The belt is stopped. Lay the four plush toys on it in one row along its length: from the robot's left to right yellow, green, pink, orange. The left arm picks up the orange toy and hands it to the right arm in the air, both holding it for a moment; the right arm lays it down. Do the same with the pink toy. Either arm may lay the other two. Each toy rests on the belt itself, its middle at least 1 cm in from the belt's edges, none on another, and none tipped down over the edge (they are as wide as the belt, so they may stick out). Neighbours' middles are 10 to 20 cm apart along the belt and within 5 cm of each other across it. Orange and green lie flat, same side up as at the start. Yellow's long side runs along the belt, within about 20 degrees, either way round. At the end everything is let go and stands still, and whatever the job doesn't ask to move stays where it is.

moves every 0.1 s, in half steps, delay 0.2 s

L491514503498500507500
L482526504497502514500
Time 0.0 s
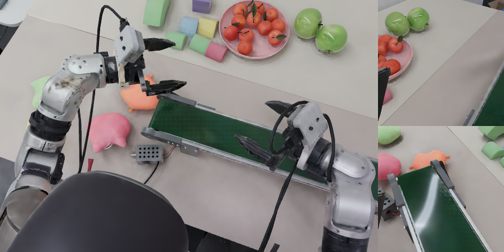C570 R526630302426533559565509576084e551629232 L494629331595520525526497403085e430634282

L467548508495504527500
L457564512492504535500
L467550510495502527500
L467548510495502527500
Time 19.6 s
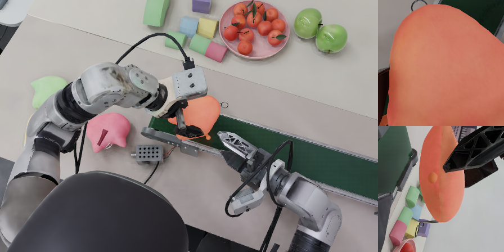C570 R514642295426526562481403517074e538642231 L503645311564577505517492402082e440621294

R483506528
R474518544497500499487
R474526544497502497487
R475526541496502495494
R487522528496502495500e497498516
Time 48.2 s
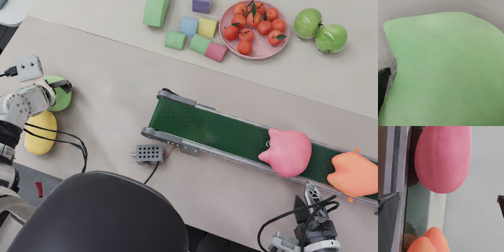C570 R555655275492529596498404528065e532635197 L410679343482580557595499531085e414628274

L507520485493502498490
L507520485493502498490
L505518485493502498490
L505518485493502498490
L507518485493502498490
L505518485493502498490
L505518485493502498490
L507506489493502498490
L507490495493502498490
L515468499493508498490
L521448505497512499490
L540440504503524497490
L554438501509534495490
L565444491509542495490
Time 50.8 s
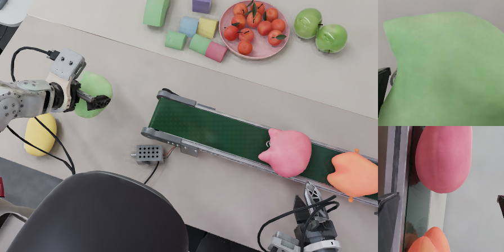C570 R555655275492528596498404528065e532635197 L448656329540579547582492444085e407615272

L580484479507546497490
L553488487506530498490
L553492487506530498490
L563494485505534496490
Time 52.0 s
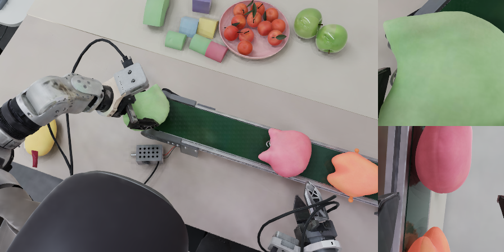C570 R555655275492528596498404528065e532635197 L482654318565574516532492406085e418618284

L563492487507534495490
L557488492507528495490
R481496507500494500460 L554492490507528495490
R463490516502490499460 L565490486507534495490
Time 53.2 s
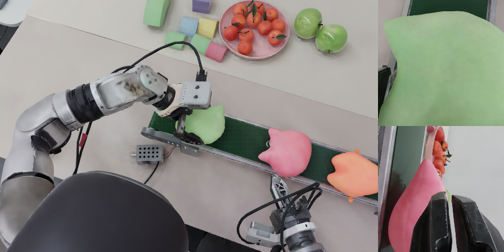C570 R537651283475525593493403524002e531638201 L511655308568571481479494402085e440619295

R432488553503482503500 L564502489506526493490
R453492539501488504500 L544498498507516495490
R467504542498494501500 L535508502507508495490
R478510549 L534514500507504495490
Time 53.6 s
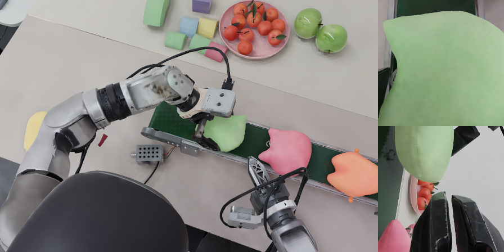C570 R527648291465521591493402520002e531642207 L520658305565570471465495407085e450620296

R483508545 L533510498507502495490
R485514535 L518502504505500496490
R485514533 L507496506
R485510535 L505496507
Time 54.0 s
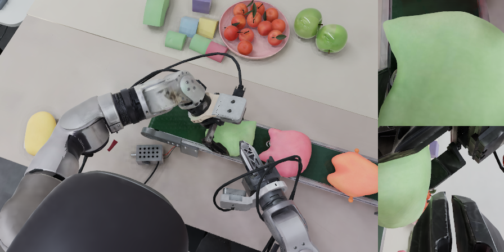C570 R525649299466522591492402521002e531644214 L524660304566569471463497407085e454621295

R487510528 L504496505
R487514518 L502496506
R488518509 L502496506
R489516506 L502496506
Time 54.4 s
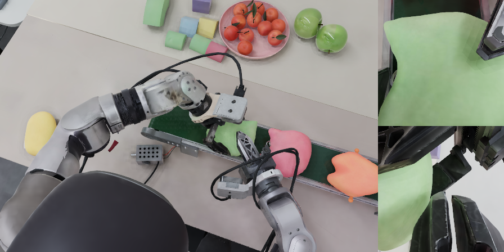C570 R524650304466523591492403522002e531645218 L524660304566569471463497407085e454621295

R489514504 L501496504
R489514504 L501496504
R489514504 L503496501
R491510503 L503496501
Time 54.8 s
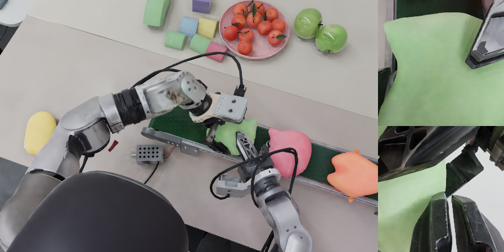C570 R525653304467522592493402521002e530646218 L525660304566569472463498407085e454621295

R490508502 L502496499
R489506500 L501496497
R489506500 L501496497
R489506500 L501496497
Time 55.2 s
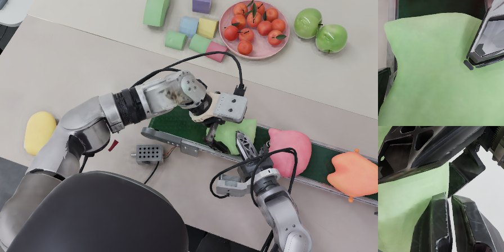C570 R525653305466521592494402520002e530646219 L524660305566570473463498407085e454621295

R489506500 L501496497
R489506500 L502496499
R492504501 L504496499
R496502500 L504496499
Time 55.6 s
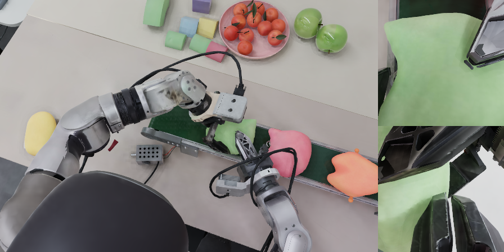C570 R524653305466521592493402520002e530646219 L524660305566570473464498407085e454621295

R496502500 L504498499
R496502500 L504498499
L504498499
L504498499
L503498497
hold
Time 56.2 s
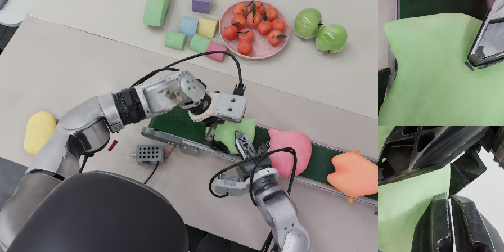C570 R524653305466521592493402520001e530646219 L524660305566570473464498407085e454621295

L502498499500502500514
hold
hold
hold
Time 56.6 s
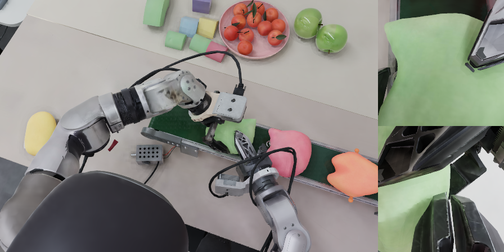C570 R524654305466522592493402521001e530646219 L524660305566570473464498407085e455621295

hold
R504498500 L496490500
R504498500 L492480501
R504498500 L488458502
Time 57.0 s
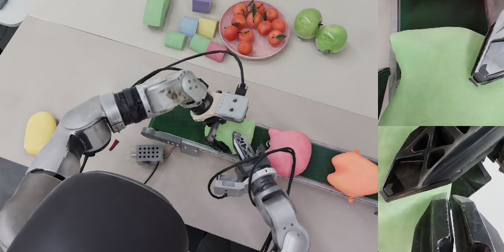C570 R523654305465522591493403521001e530646219 L525659305566570473462500407085e455620295

R506498500 L485444506
R504498500 L469452507497488503500
R504498500 L453466505497480503500
R504492500 L433488504496468501500
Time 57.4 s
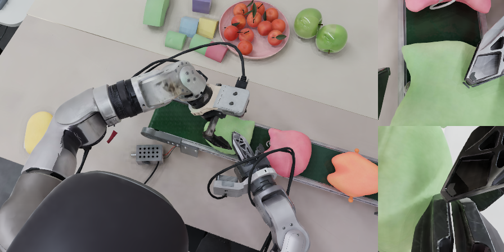C570 R523654305465522591493403521001e530646219 L523651305566570473463500407085e450617296

R503486501 L422506502494462502500
R502484499 L441508501494470502500
R501472497503500503540 L442504500497472503500
R502458495505500502540 L431508504497466503500
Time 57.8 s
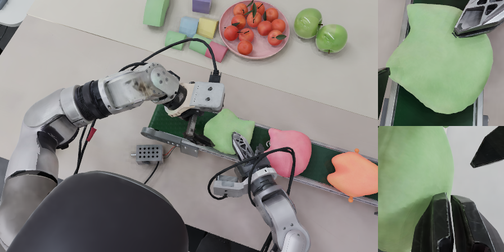C570 R523654304465525590491403523001e530646219 L511650306569570485481498402085e439618295

R502466495503500501540 L436510507497470503500
R507476472501500502535 L437506504497470503500
R510478452501500504522 L428510508497466503500
R508486454501500502509 L434512506497470503500
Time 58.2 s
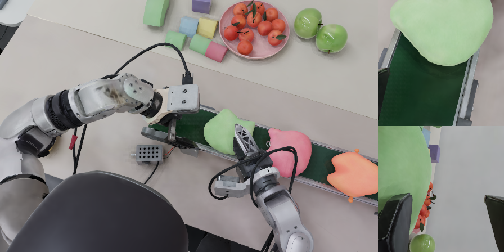C570 R523648303465522591492402520060e531645216 L501650307570571497498498400085e429620291

R506476453 L438508506499470503500e456514463
R508466448510498503500 L428508508497464503500e452514456
R507468455507498502500 L433510508498468505500
R507466455510498503500 L433506510500468504500
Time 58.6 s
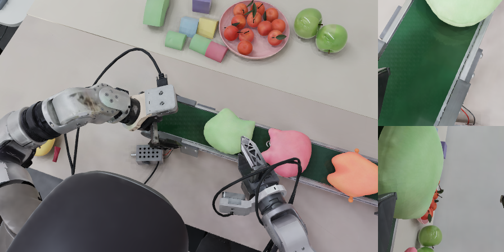C570 R526649292466526590492403525069e530642208 L490653307569572509517495402085e421621285

R508466446510500503500 L424510509500466504500
R508472452508500504500 L432512506498470505500
R503472480509498501500 L434506507499470503500
R501478497509498501500 L426508508499466503500
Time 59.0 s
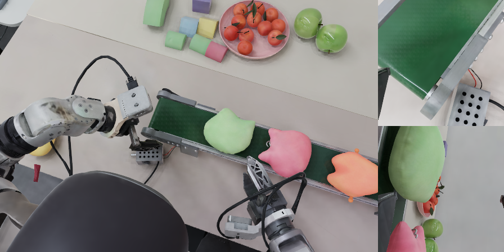C570 R527647283466526591492403525069e530639201 L478654308564573521536496407085e413622277

R501484502508500504500 L432510506498470505500
R501486502506500504500 L435502509500470504500
R501486502 L424508509500466504500
R501488502 L431512504498470505500
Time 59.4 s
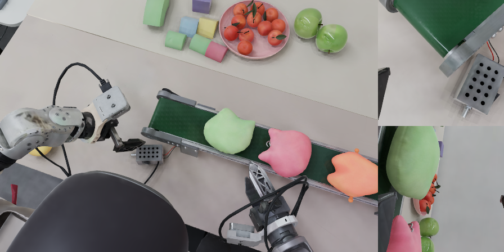C570 R527646282466524591491403523069e529638199 L468655310560574532551495414085e407621268

R501490502 L431506509500470504500
R500492500 L424508507500466504500
R500496500 L430512502498470505500
L430508507498470507500
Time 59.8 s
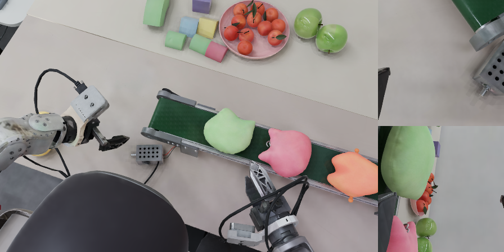C570 R527644283465523591493403521069e529638199 L456657310552575541567494426085e404620260

L419512507496466508500
L425516500495470508500
L423516499495468508500
L415518500495464508500
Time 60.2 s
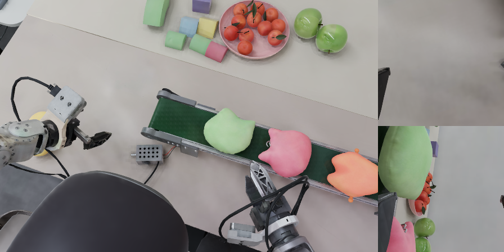C570 R527644283465522591493402521069e529638199 L445657312543575550580495440085e403621253

L424520496494470507500
L422518497495470508500
L412518499493466509500
L424518496493470509500
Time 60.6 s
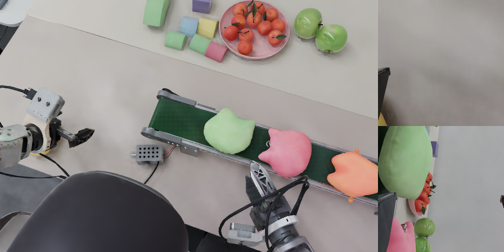C570 R527644283465522591493402521069e529638199 L435659313533575557589495454085e403622248

L423518495493470509500
L424520490492470507500
L422520491490470508500
L443516489492480507500
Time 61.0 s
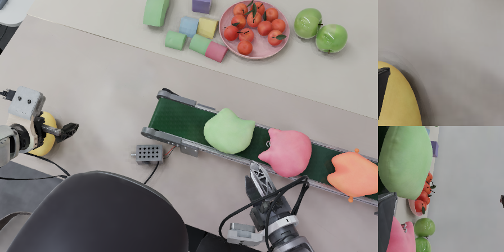C570 R527644283465522591493402521069e529638199 L424660314522576562596495471085e403623245

L451516488492482507500
L455514487492484507500
L453514488492484507500
L458514486492486507500
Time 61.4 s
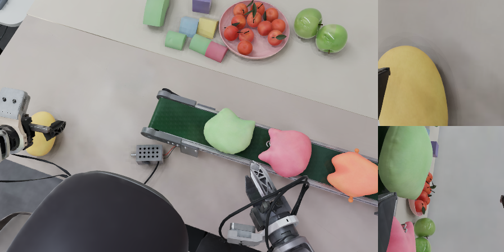C570 R527644283465522591493402521069e529638199 L417661315515576563598496482085e403623244

L463514486492488507500
L465514485492488507500
L465512485492490507500
L465512485491490505500
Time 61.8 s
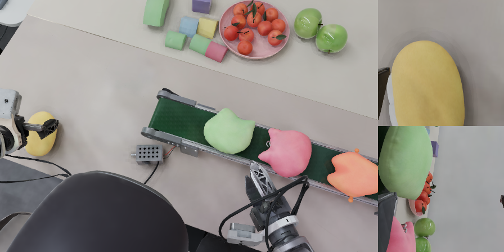C570 R527644282465522591493402521069e529638199 L413662315510577563599497488085e403624244

L467512487491490505500
L474510486492494507500
L480510486492496507500
L484508485494498507500
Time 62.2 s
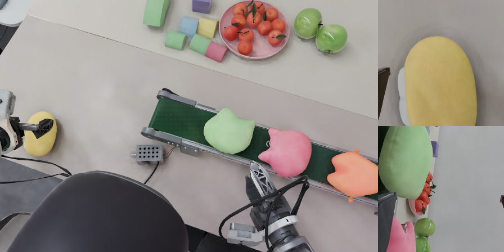C570 R527644282465522591493402521069e529638199 L410662315507577563600497493085e404624244

L484510485493498505500
L486508486493498505500
L485508489494498507500
L488506490493498505500
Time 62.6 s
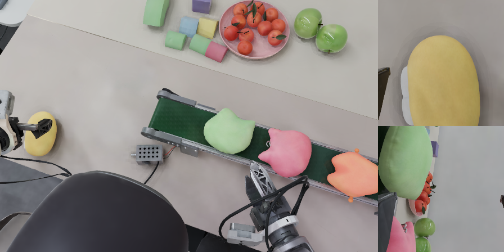C570 R527644282465522591493402521069e529638199 L410662315507577563600497493085e404624243

L491504493
L496502495
hold
hold
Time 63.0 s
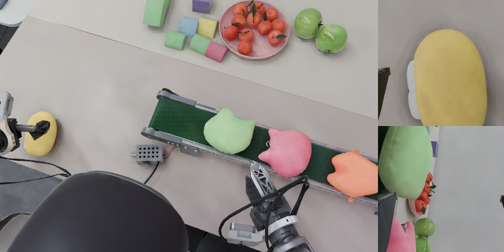C570 R527644282465522591493402521069e529638199 L408663313505579561600499494085e403623243

hold
hold
L501514502500496500500
L499526503500490500500
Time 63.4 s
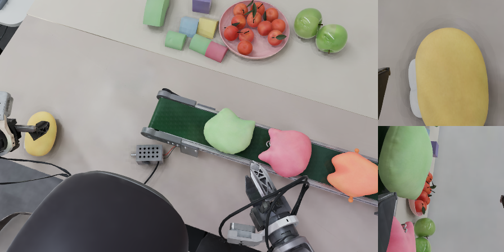C570 R527644282465522591493402521069e529638199 L408663313504579561600499494085e404624243

L497548503500486500500
L497554503500486500500
L497548503501490502500
L499540503
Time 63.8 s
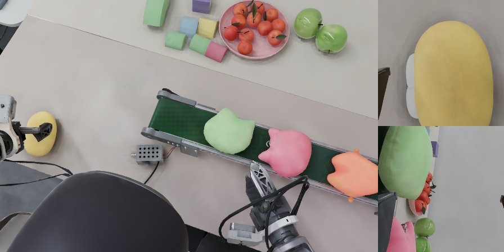C570 R527644282465522591493402521069e529638199 L408669313501580561600498501085e405627243

L501536502
L503532501
L504522500
L504518500
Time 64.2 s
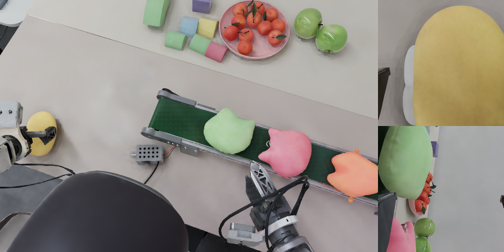C570 R527644282465522591493402521069e529638199 L407676313498580560600500504085e407630243

L505518502
L505520502
L505520502
L505518502
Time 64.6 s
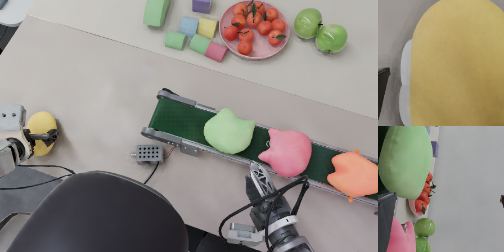C570 R527644282465522591493402521069e529638199 L407679313498580560600500504085e407631243

L505514502
L505508502
L505504502
L507502502499502498470
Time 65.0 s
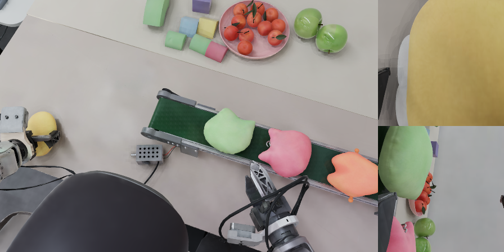C570 R527644282465522591493402521069e529638199 L407681313497580560600500504085e408632243

L507502502500502500470
L507502502500502500484
L505502502500502500489
L504500500502502499489
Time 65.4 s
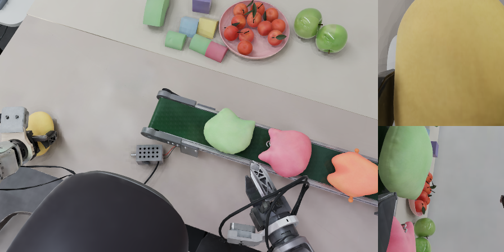C570 R527644282465522591493402521069e529638199 L407681313498580560600500504067e408632243

L502500499502502499489
hold
hold
hold
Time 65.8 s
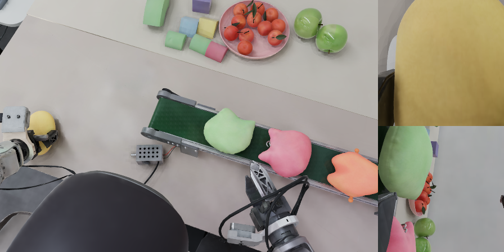C570 R527644282465522591493402521069e529638199 L408681314499579561600499503067e408632243

hold
L500486500
L500472500
L504452500500504500490
L510438503499508498490
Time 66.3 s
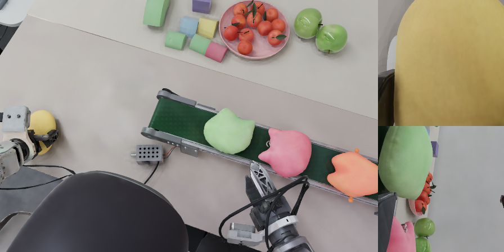C570 R527644282465522591493402521069e529638199 L408679314499579561600499502067e408631243

L527440505499520498490
L542448504499532498490
L550456503499538498490
L553458504499542498490
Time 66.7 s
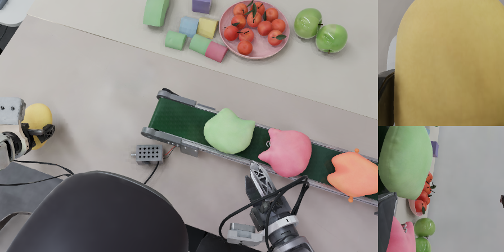C570 R527644282465522591493402521069e529638199 L412669315506579561600500491067e405626245

L555460503499542498490
L553460504499542498490
L553460504501542497490
L551460505502542499490
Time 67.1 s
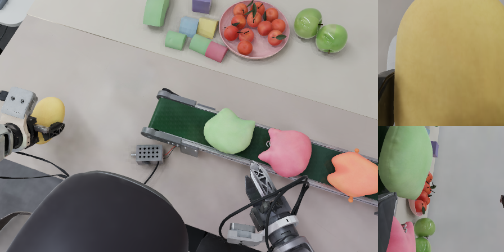C570 R527644282465522591493402521069e529638199 L422662315522579557594499465067e402620248

L551462506502540499490
L551464506502540499490
L554470508502542499490
L558478506502542499490
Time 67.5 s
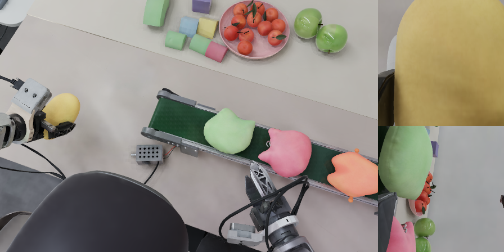C570 R527644282465522591493402521069e529638199 L431656315536579549581499441067e401614253

L560486507500542500490
L560494507499540498490
L562502507499540498490
L562508507499540498490
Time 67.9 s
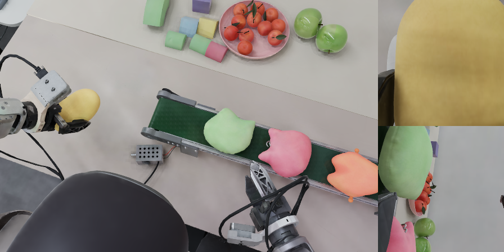C570 R527644282465522591493402521069e529638199 L443653316549579537561499421067e402609260

L562510507498540501490
L561516503496540501490
L556522501495538504490
L555524499493538505490
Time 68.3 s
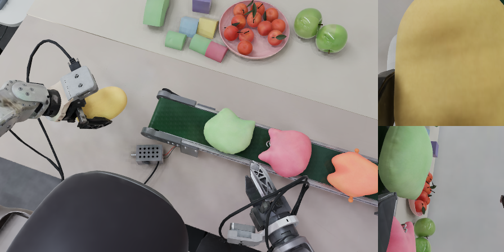C570 R527644282465522591493402521069e529638199 L457651318559577524537500407067e405608270

L554522501496538506490
L553518506498540507490
L554516508500540506490
L557512511500540504490
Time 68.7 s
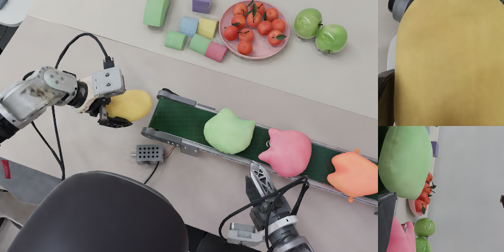C570 R527644282465522591493402521069e529638199 L469654317563578506512498401067e412614280

L557510511501540504490
L556508513501538504490
L534504511503524503490
L528508511503516501490
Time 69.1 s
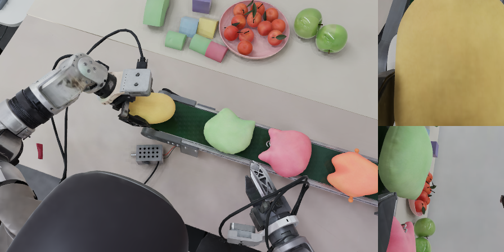C570 R527644282465522591493402521069e529638199 L481656318562578489485498401067e422617287

L529508508502512499490
L535504508504512499490
L521498509504506499490
L516500509
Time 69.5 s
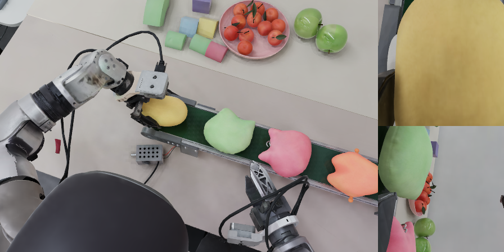C570 R527644282465522591493402521069e529638199 L486660317559579482476497403067e428619291

L517500506
L519500506
L517500506
L515502507
